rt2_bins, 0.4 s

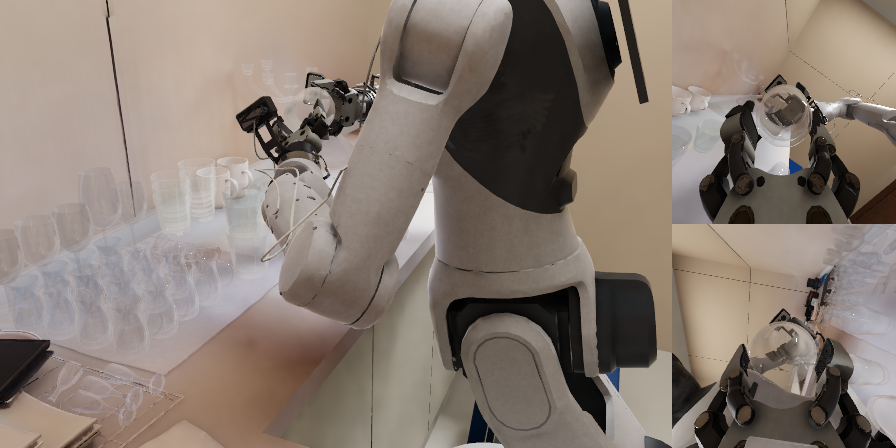R 367 -143 292, 40 91 9, 17 2 -98, 95. L 352 -88 290, 38 -83 41, -81 -9 57, 69. Camera -185 946 509, 39 -85 -35, -91 -41 -1

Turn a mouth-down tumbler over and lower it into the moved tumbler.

0 128 128 128 128 127 127 122 128 128 128 128 128 128 151
